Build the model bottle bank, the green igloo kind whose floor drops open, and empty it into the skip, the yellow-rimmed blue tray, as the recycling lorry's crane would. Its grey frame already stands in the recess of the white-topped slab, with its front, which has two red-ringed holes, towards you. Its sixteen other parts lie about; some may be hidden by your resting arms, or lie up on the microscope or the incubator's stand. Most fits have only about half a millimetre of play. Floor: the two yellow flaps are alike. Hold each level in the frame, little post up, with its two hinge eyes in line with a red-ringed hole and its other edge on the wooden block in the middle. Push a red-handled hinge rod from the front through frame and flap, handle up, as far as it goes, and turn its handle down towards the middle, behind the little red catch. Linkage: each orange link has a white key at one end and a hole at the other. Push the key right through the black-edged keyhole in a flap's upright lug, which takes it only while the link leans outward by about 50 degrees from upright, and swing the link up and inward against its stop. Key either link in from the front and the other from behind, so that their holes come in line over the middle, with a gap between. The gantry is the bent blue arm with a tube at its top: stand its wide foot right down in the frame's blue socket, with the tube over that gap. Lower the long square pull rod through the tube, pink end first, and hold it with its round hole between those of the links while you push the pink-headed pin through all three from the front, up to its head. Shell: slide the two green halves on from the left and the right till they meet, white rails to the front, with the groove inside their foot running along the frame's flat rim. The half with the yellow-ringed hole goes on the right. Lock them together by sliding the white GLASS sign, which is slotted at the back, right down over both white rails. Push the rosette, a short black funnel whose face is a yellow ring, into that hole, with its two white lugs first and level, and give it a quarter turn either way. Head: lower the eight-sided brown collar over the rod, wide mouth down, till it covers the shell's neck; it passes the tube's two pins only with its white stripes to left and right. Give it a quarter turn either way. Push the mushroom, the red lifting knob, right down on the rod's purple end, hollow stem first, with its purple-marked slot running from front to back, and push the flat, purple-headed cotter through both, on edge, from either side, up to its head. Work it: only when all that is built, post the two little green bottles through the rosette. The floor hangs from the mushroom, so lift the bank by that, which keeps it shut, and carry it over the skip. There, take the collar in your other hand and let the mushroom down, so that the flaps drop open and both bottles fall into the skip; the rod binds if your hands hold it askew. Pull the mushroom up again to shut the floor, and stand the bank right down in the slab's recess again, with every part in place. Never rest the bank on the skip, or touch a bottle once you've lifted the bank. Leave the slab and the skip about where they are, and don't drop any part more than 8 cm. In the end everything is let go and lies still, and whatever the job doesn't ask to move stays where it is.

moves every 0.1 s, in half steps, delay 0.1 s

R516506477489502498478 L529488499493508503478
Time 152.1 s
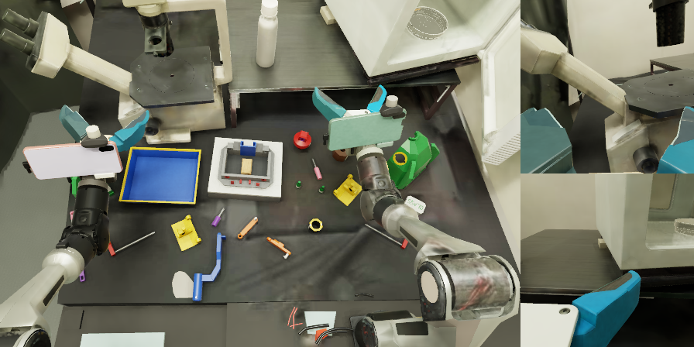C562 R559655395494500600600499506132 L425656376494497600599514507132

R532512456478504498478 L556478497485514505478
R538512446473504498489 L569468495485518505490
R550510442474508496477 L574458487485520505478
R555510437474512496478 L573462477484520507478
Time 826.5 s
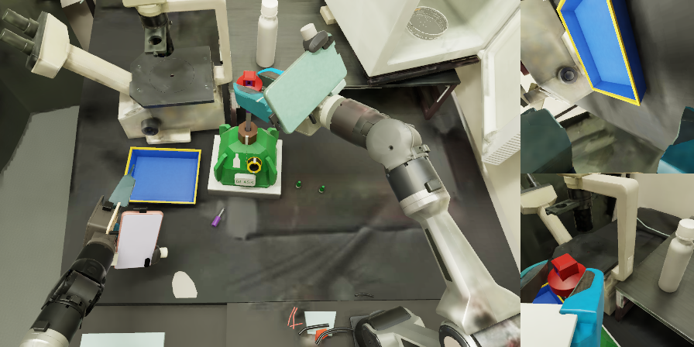C562 R501625368436534569573498569042 L433690338499559581466576444026

R499492497 L498492511
R499492497 L498492511
R499492497 L498492511
R500496493 L498492511
R501500491 L498492511
R501502491 L498492511
R502498492 L499494509
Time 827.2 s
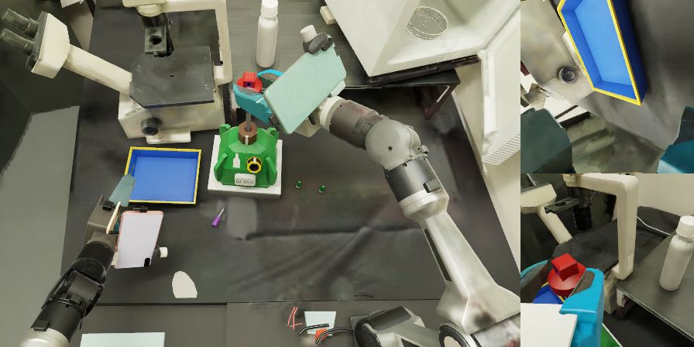C562 R501626368436535569573499568042 L434690338499559581465576445026

R501494494 L500496507
R501492494 L500498504
R501490494
R501488494
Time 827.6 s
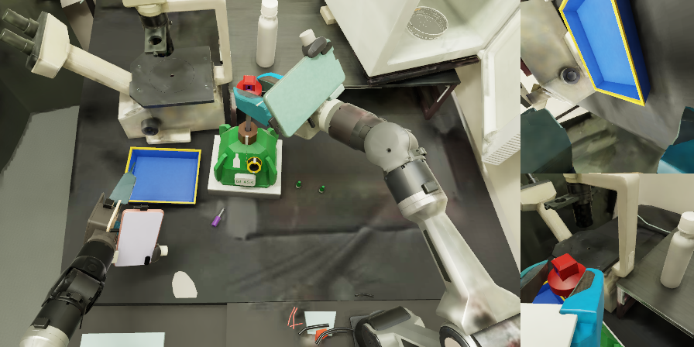C562 R501628368436535569573499569042 L434690339500558581465576445026

R501488494
R501488494
R501488494
R500492496
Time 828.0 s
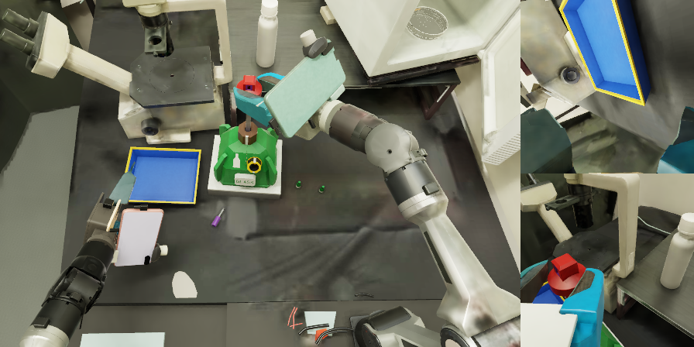C562 R501627368436534569573499569042 L434689339499558581465576445026

R500492496
R500492496
R500494496
R500494496
R500494496
R500492496
R500492496
R501494498
R501496498
R501496498
R499496497
R499496497
R499496497
R501494498
R501496498
R501496498
R499496497
R499496497
hold
R501498498
R501500498
R501502498
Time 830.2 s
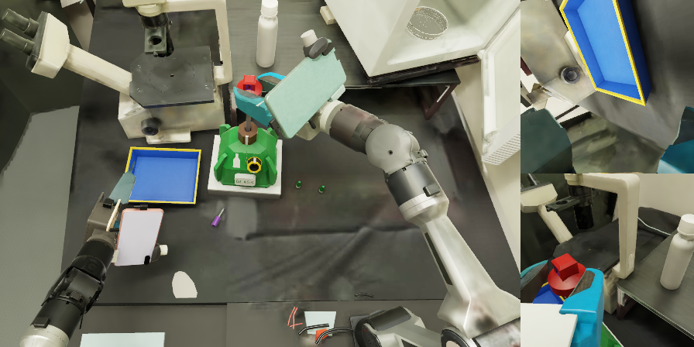C562 R501627367436534569573499569042 L434689339499558581465576445026

R501504498
R501504498
R501506498
R501506498
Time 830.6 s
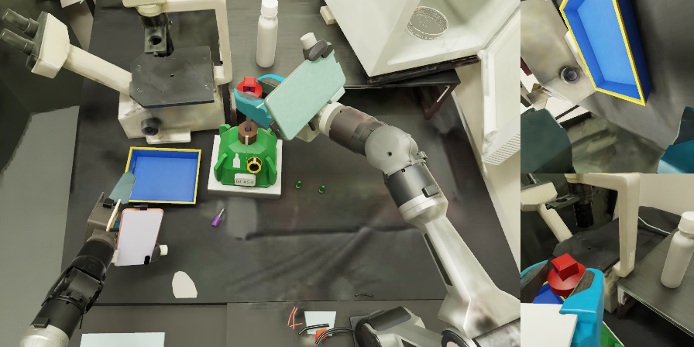C562 R501628367436534569573499569042 L434689339499558581465576445026

R501506498
R501504498
R500504500
R500504500
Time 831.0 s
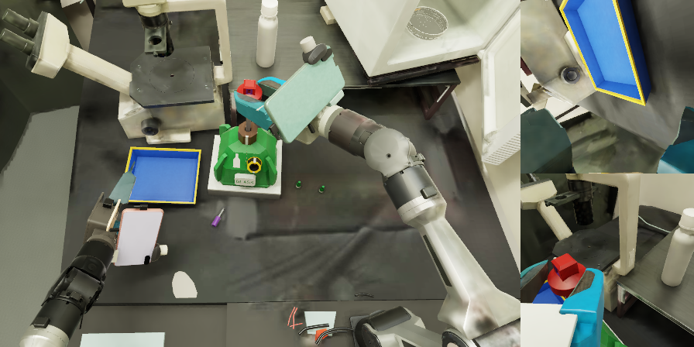C562 R501629367436534569573499569042 L434689339499558581465576445026

R501506498
R501504498
hold
hold
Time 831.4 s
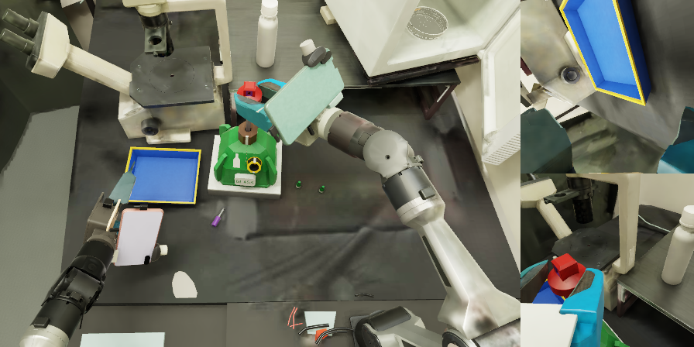C562 R501631367436534569573499569042 L434689339499558581465576445026

hold
hold
hold
hold
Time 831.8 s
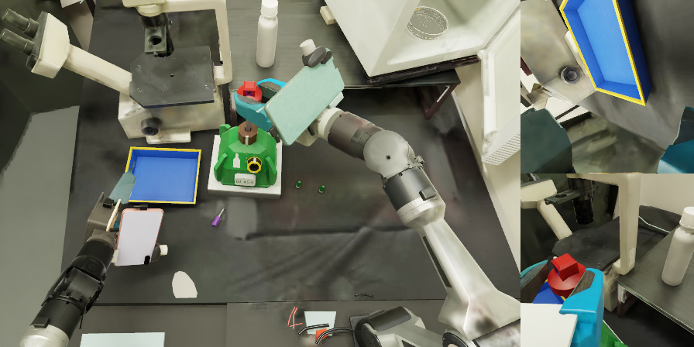C562 R501630367436533569573498569042 L434689339499558581465576445026

hold
R498504499
R499508502
R501512503
R501514503
R499520502
R499526502
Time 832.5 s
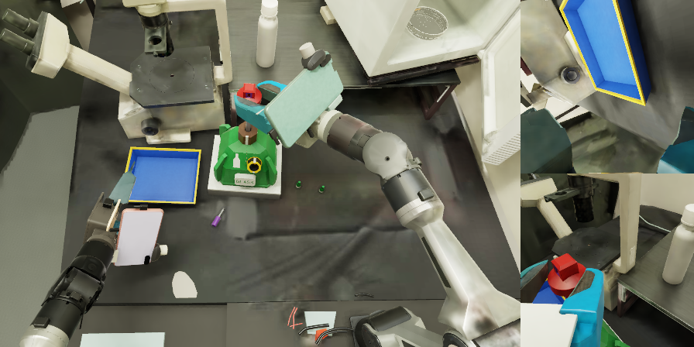C562 R501632367435533569573499569042 L434689339499558581465576445026

R499530502
R499532502
R499530502
R499526502499500497500
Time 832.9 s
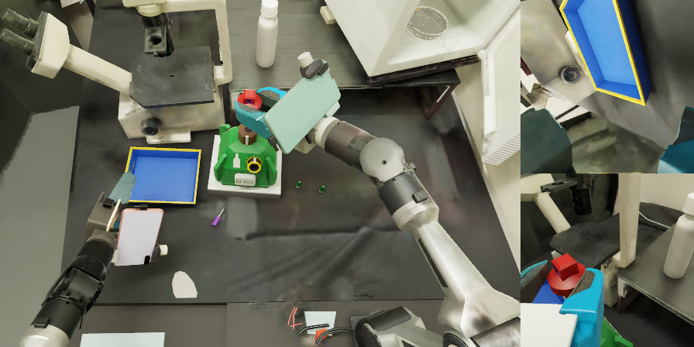C562 R501637367436533569573499568042 L434689339499558581465576445026

R497522501
R497522501
R500526500
R498526499
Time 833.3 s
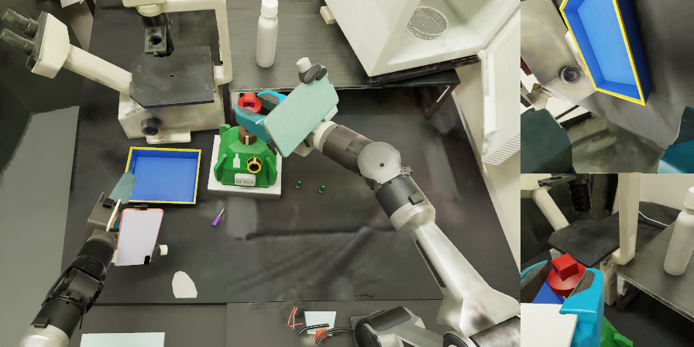C562 R501639367436533569573498568042 L434689339499558581465576445026

R498528499
R497522501
R497516501
R497512501
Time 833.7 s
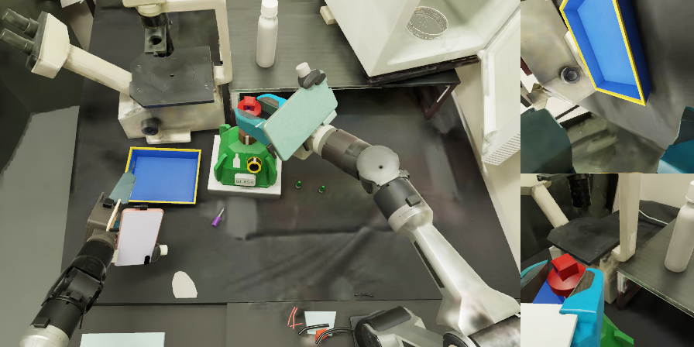C562 R501641367436533570573498568042 L434689339499558581465576445026

R499512502
R497512501
R497512501
R497512501
R497512501
R499512502
R497512501
R497512501
R497512501
R499512502
R497512501498498499514
R498512499498498499513
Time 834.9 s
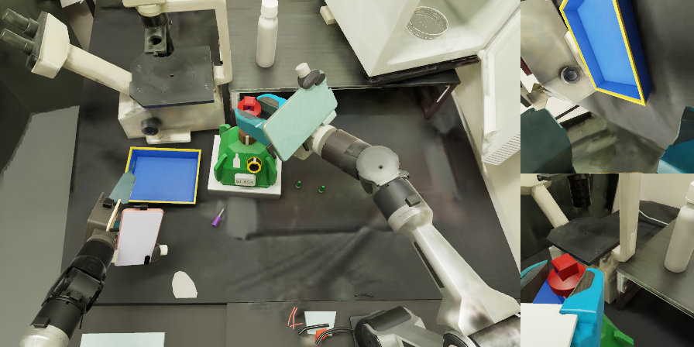C562 R501641367436533570573498568044 L434689339499558581465576445026

R497512498498498499508
R497512498
R498512499
R498510499
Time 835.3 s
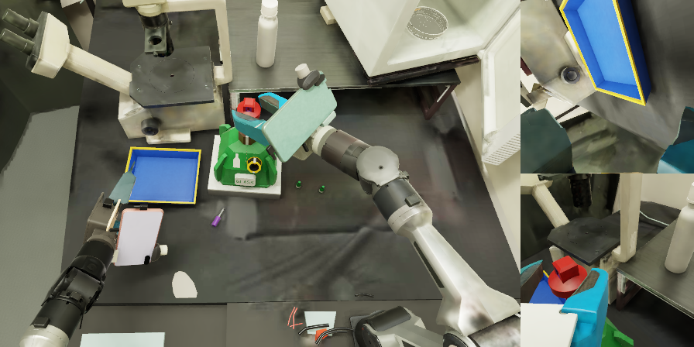C562 R501641367436532569573497568053 L434689339499558581465576445026

R498508499
R498504499
R498500499
R497498501
R497496501
hold
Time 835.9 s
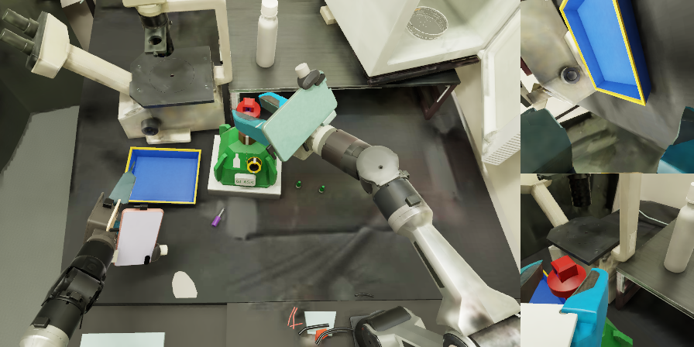C562 R501641367436533570573497568053 L434689339499558581465576445026

R495502497
R495504497
R497504498
R497502498
R497504498
R497502498
R497504498
R495504497
R495502497
R497504498
R497504498
R495504497
R497502498
R497502498
R495502497
R497504498
R495504497
R495502497
R497502498
R495502497
R495502497
R497502498
R495502497
R495502497
R497502498
R495502497
R495502497
R495502497
R495502497
R497502498
R495502497
R495502497
R495502497
R495502497
R497502498
R495504497
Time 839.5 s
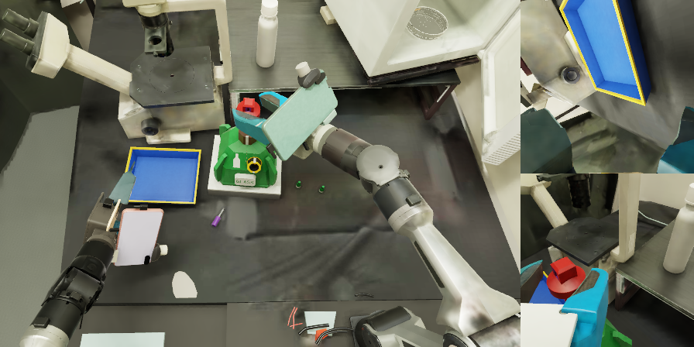C562 R501641367436533570573497568053 L434689339499558581465576445026

R497504498
R497504501
R497504501
R498504499
R498504499
R498506499
R498504499
R497504501
R497504501
R498504499
R498506499
R498506499
R498506499
R498506499
R498506499
R498506499
R497506501
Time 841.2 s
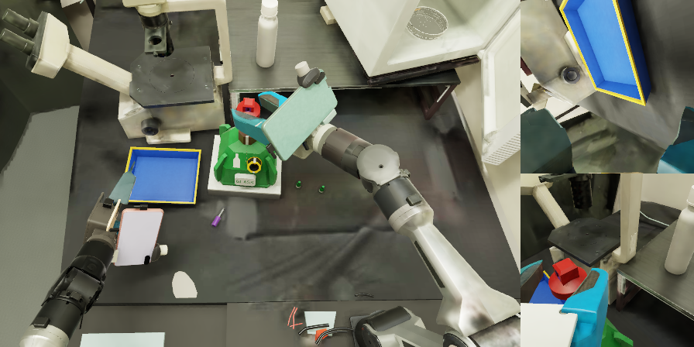C562 R501641367436533569573497569053 L434689339499558581465576445026

R499504502
hold
hold
R505498496
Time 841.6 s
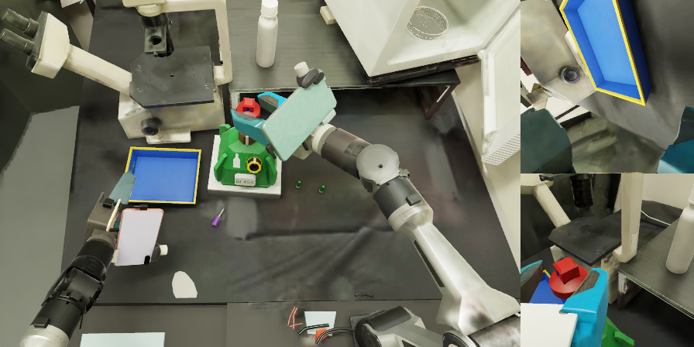C562 R501641367436533569572497569053 L434689339499558581465576445026

R510496492
R516494486
R519488481
R520488479
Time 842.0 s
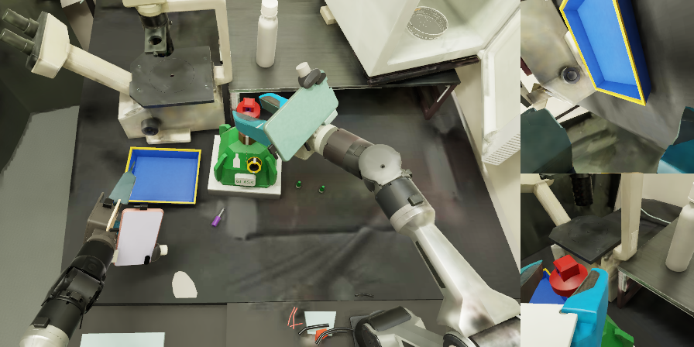C562 R502641366435534569572498569053 L434689339499558581465576445026

R515494483
R512496484
R512496484
R515494483
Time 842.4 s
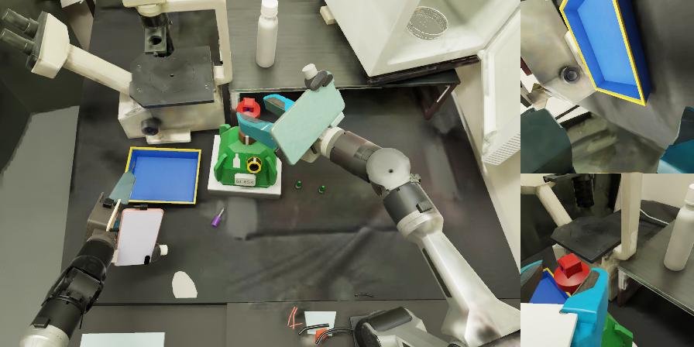C562 R504639364435534569572498569053 L434689339499558581465576445026

R516494482
R514496485
R509498489
R507500493
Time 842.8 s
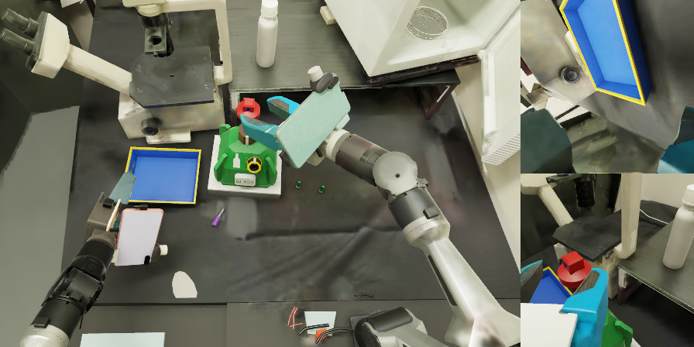C562 R505638362435533569572498569053 L434689339499558581465576445026

R506502494
R506500494
R503500495
R503500495
R503498495
R503498495
R503500495
R503498495
R503498495
R503498495
R503498495
R539496467503512495496 L500496493500508512500
R573496439508524491500 L498492485501514524500
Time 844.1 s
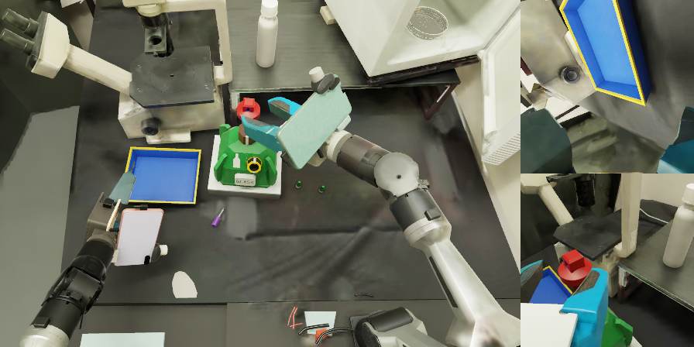C562 R506638361436534569573498569053 L434689339499558581464576445026

R597500423516532493493 L498490473502528543500
R604504423522534495495 L497492463499534556500
R593510440528532503493 L507502455498546569500
R584512455536530510495 L510510452494552574500
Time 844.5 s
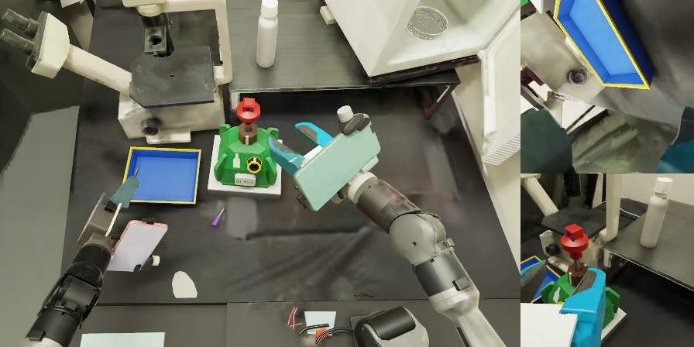C562 R521639348449531580582489556045 L433686337498556583440565455026

R548502483540518515493 L518512455497556578500
R518490502542510519495 L522514460496560580500
R474476524540496520493 L528514466498560579500
R445470536535486519495 L531514469500562577500
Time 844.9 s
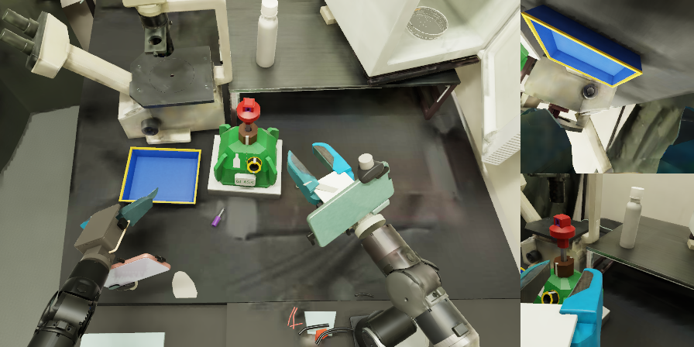C562 R528643344456512589588486546037 L435685331500556583407530479026

R410478550525472520500 L535514474502562577500
R387502555512460519500 L537514478503562575500
R391530562499458521500 L539514482506562574500
R405542571492460521500 L540510485509564574500
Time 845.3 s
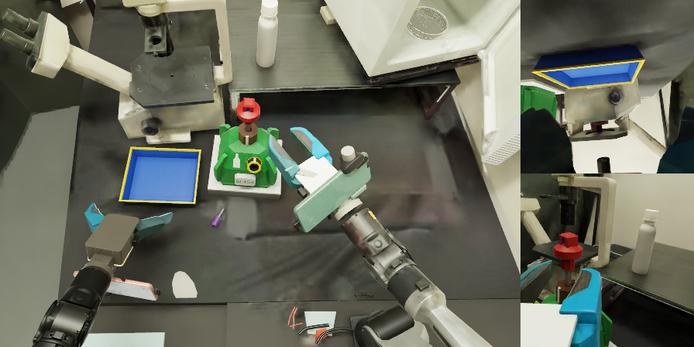C562 R516645354445500583583489555034 L440686329504555583402487514026

R439520545496472518500 L542508488513564574500
R466496517502484513500 L546504493516564573500
R486482501505494508500 L548502494517564572500
R493480500506496506500 L549500497519562573500
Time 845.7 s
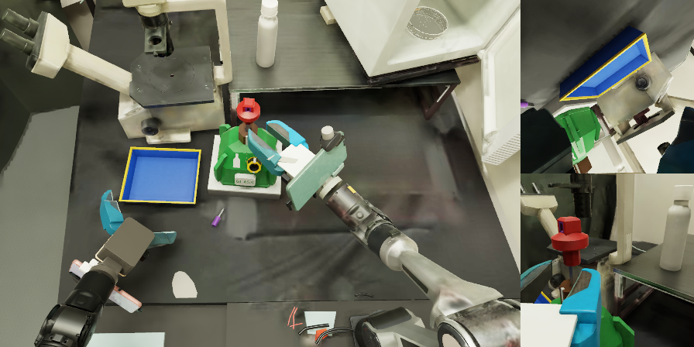C562 R507652361434501575575498566034 L446687327511554584427447544026

R496484500505498503500 L548502499522562572500
R496486500 L549502500524562571500
R496486500 L548508502523560573500
R496486500 L550510503525560574500
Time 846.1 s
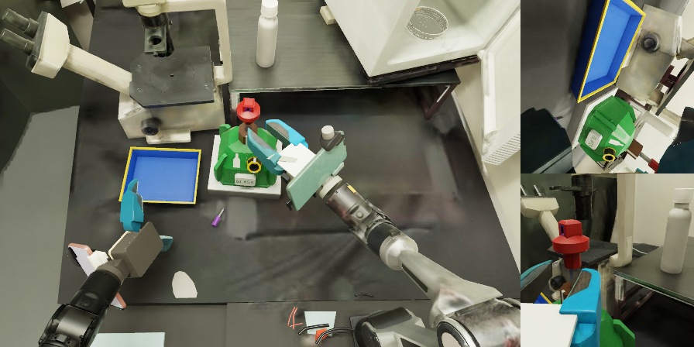C562 R507651361434500575575498566034 L453685328518548586473419552026

R496486500 L550512503528560573500
R496488500 L553512502528560573500
R496488500 L556514501529558574500
R496488500 L558516501532556574500
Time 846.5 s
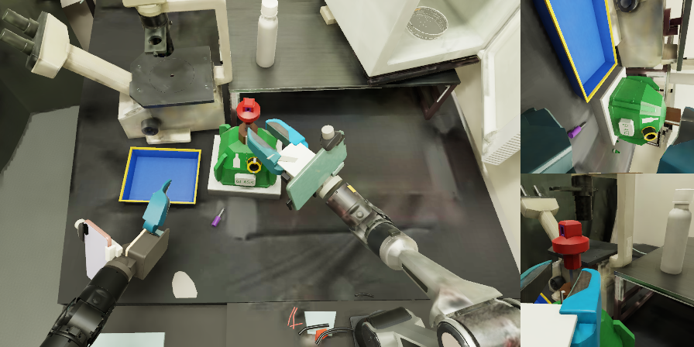C562 R507651361434500575575498566034 L460685330526545586526411538026

R496488500 L559520499534556575500
R496488500 L558522498536552576500
R497490498 L553526497533546569500
R497490498 L535524496522530551500
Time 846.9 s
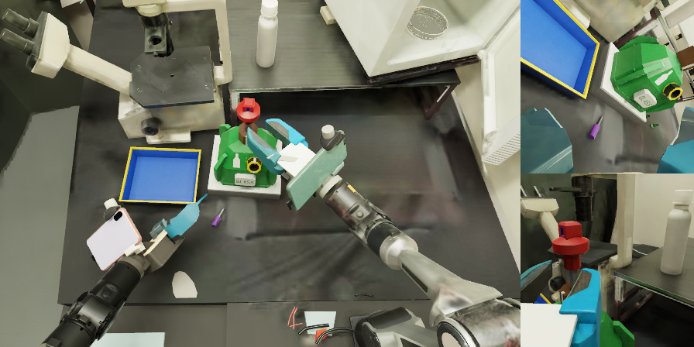C562 R506651361434499575575497566034 L470687331536542583569428506026

R497492498 L534528495526530553500
R498494499 L537538490526534561500
R498494499 L542546488532540574500
R498494499 L537550483528538573500
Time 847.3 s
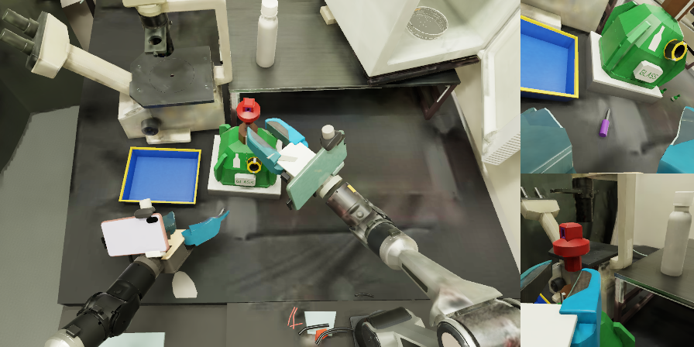C562 R506650361434499575575497566034 L477692330540542581588456480026

R498494499 L528552482526534568500
R498496499 L516546482519524554500
R498496499 L509538482514518542500
R498496499 L501526487506510525500
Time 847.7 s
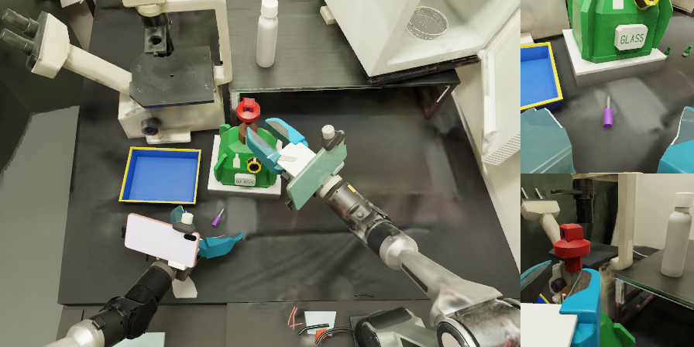C562 R506650361434498575575497566034 L483699328541545580590494457026

L495518490502504513500
L495514490
L496512491
L496512491
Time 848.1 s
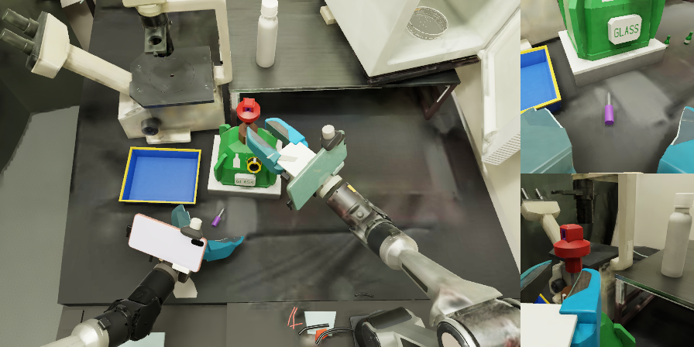C562 R506650361434498575575497566034 L483700328540545580589502455026

L496512491
L496512491
L496512491
L495512492
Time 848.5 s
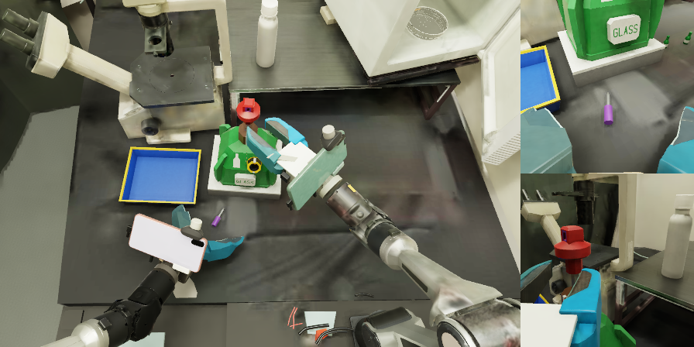C562 R506649361434498575575497566034 L483700328540545580589502454026

L495512492
L495512492
L495512492
L494512491
L495510492
L497508493
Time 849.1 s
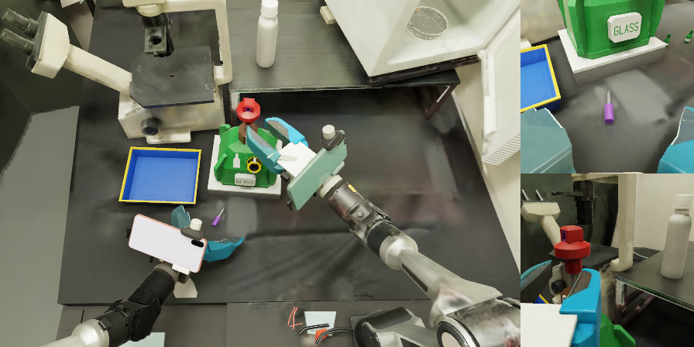C562 R506649361434498575575497566034 L483700327540546580589502455026

L497508493
L497508493
L497506493
L497508493
L497508493
L497508493
L497508493
L497508493
L497508493
L501518498498498499500
L503526502
L505528503
L506520501
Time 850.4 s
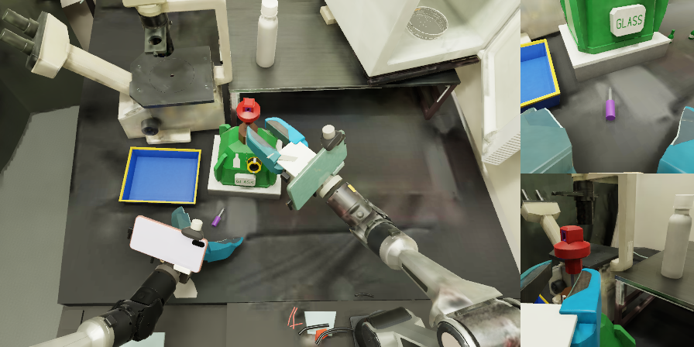C562 R506649361434498575575497566034 L483703328538546580590502456026

L505516503
L505516503
L502516504
L501516503
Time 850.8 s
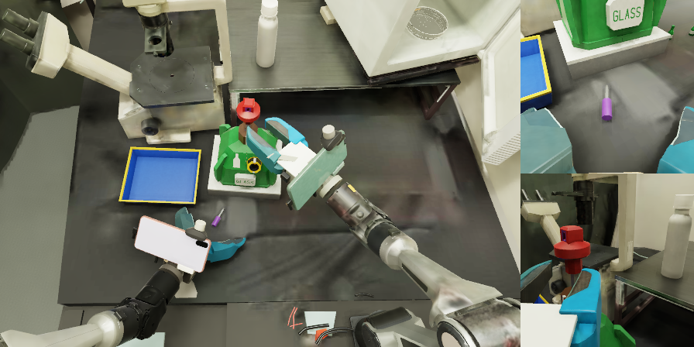C562 R506649361434498575575497566034 L484706329539546579589502455026

L499516502
L497512501
L496506500
L496504500
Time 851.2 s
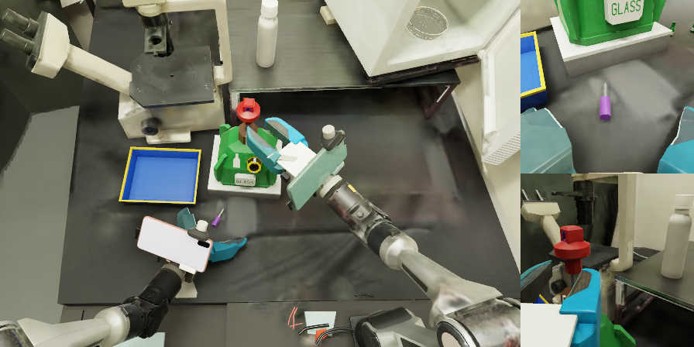C562 R506649361434498575575497566034 L485708329540546579589502455026

L494504499
L494504499
L495504497
L495504497
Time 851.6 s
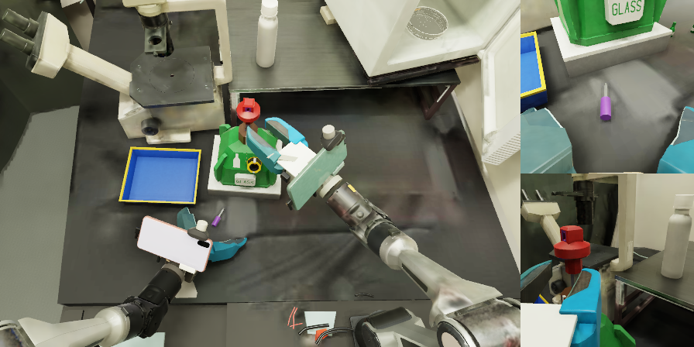C562 R506649361434498575575497566034 L485708329540546579589502455026

L495502497
L494502499
L494504499
L494504499
L497502498
L497502498
L497504498498498499494
L494504499498496499494
L494502499498496499488
L496502500500498500489
L497502498500500500491
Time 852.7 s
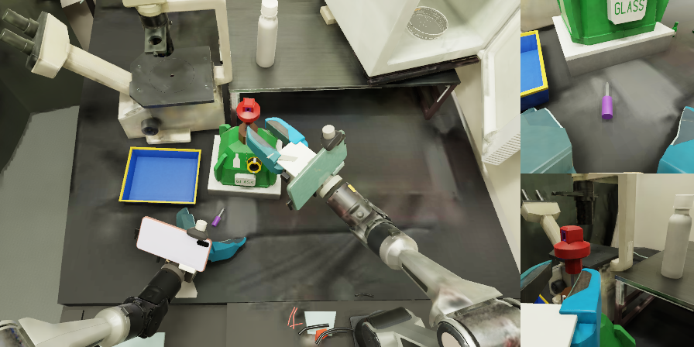C562 R506649361434498575575497566034 L484708329539546580590501456013

L499502497500500500493
L497502498500500500494
L497502498499500502495
L497502498499500502495
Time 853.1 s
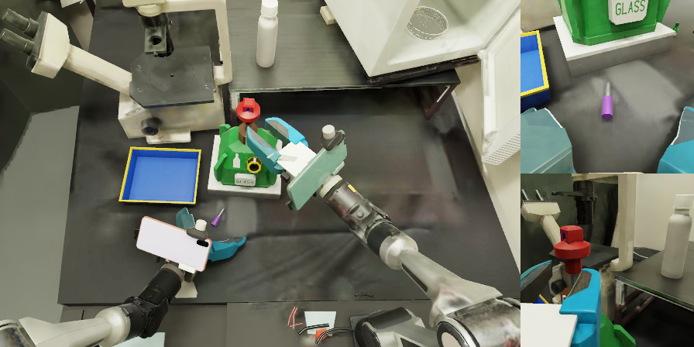C562 R506649361434498575575497566034 L484708330539546580590501456010

L497502498500500500504
L498502496
L497502498
L497502498
L498502496
L497504498
L497502498
L497502498
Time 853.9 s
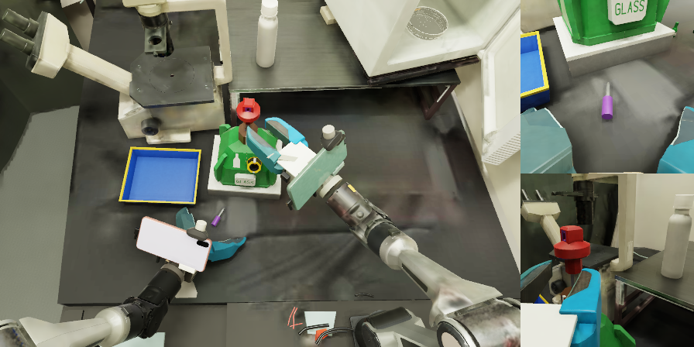C562 R506649361434498575575497566034 L484708329539546580590502456010

L497502498
L497502498
L497502498
L497502498
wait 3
R494500506 L499498497
R489500510 L499496497
R486498515500498500500 L498486499
R485496517 L498474499
